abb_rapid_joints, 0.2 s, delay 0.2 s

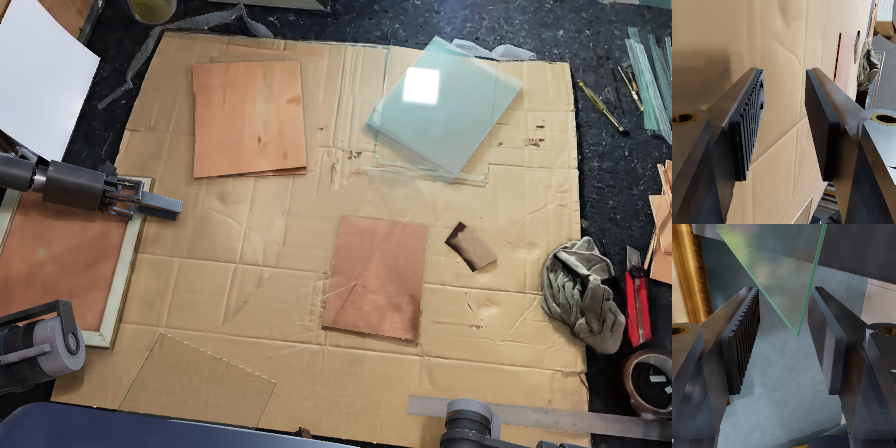R joints -67 70 4 -106 41 26 72, 109 107 17, -5 89 -46, 2 -46 -89, 28. L joints -111 -90 66 -84 -58 112 -4, 485 292 45, 10 -89 -45, 5 -44 89, 23. Camera 49 -49 975, 43 6 -90, 14 -99 0
T_ROB_R: MoveAbsJ [-66.6,69.8,3.6,-106.2,40.9,26.3,72.0], vmax, fine, tool0;
T_ROB_R: g_MoveTo 27.5;
T_ROB_L: MoveAbsJ [-111.3,-90.0,66.2,-83.6,-57.8,111.7,-3.8], vmax, fine, tool0;
T_ROB_L: g_MoveTo 22.8;

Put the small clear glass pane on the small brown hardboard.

T_ROB_R: MoveAbsJ [-67.2,70.2,4.2,-106.4,39.8,26.9,72.3], vmax, fine, tool0;
T_ROB_R: g_MoveTo 25.5;
T_ROB_L: g_MoveTo 23.9;
